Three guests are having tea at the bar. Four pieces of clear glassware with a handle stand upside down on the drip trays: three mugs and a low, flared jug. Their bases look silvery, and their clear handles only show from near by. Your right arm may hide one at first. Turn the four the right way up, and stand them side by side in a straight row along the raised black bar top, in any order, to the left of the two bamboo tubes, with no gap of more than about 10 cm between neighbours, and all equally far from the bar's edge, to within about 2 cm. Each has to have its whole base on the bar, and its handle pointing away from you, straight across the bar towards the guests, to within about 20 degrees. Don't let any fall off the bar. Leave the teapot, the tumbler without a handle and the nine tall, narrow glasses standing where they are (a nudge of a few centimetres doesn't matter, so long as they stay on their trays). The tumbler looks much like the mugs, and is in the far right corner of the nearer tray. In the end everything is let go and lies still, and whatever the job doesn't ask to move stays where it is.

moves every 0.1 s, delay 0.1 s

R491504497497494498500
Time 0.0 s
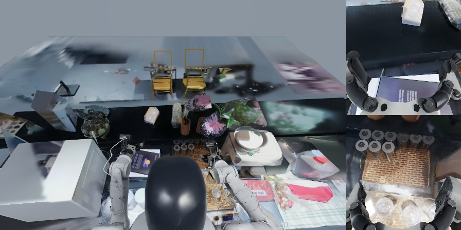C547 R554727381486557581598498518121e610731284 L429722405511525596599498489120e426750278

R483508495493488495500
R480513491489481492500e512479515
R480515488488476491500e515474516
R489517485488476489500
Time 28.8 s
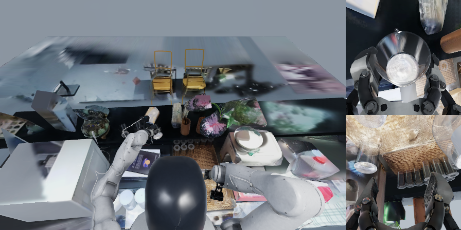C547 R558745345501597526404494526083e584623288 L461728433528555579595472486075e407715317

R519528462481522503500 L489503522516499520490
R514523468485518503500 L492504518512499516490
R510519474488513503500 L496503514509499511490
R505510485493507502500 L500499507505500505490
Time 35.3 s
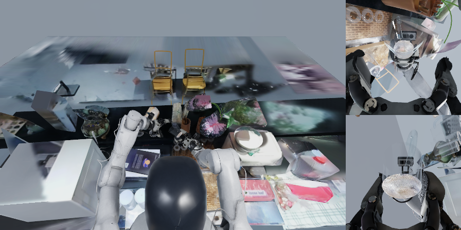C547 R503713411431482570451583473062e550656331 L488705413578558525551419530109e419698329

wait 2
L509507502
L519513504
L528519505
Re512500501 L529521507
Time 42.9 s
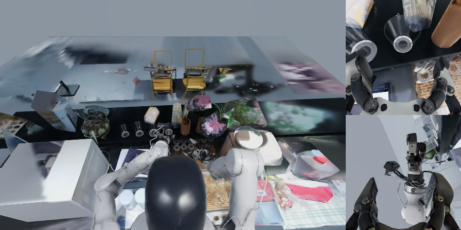C547 R517717391430499572461584463085e566643323 L483727422514544589599499485103e411711321

hold
hold
hold
hold
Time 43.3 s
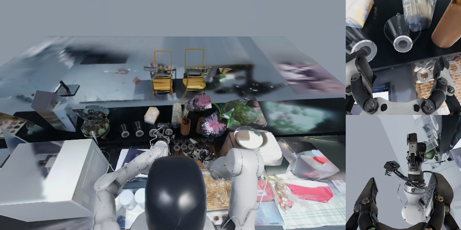C547 R517717391430499572461584463085e566643323 L484727422514544589599499485103e411711321

hold
hold
hold
hold
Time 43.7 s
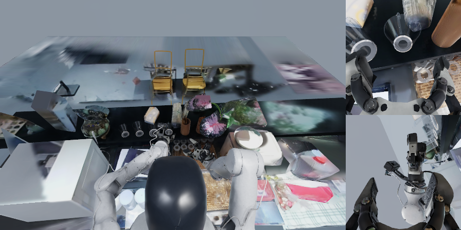C547 R517717391430499572461584463085e566643323 L484727422514544589599499485103e411711321

hold
hold
hold
hold
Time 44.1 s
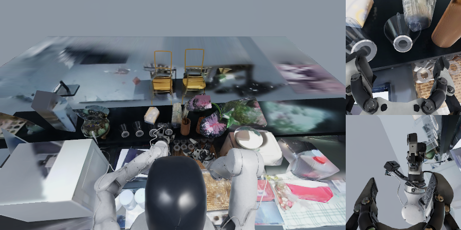C547 R517717391430499572461584463085e566643323 L484727422514544589599499485103e411711321

done
